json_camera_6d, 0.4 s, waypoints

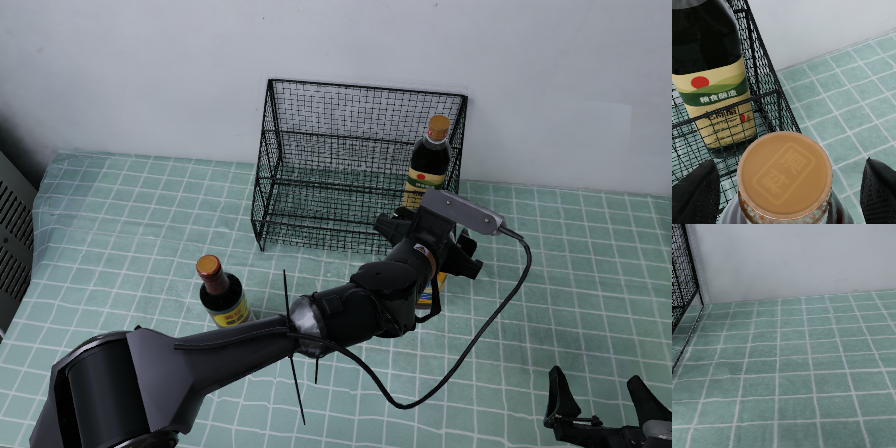R 344 209 600, 8 -68 73, 99 13 0, 100. L 146 4 643, 42 -32 85, 86 44 -26, 59. Camera 780, 0 -55 -84
{"right": {"position": [0.344, 0.209, 0.600], "rotation": [0.095, -0.723, -0.684, 0.992, 0.126, 0.004], "gripper": 0.100}, "left": {"position": [0.146, 0.004, 0.643], "rotation": [0.294, -0.837, -0.461, 0.857, 0.444, -0.260], "gripper": 0.059}}

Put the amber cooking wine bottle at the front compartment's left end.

{"right": {"position": [0.344, 0.209, 0.600], "rotation": [0.094, -0.723, -0.685, 0.992, 0.126, 0.003], "gripper": 0.100}, "left": {"position": [0.149, 0.000, 0.646], "rotation": [0.283, -0.837, -0.468, 0.857, 0.440, -0.269], "gripper": 0.058}}
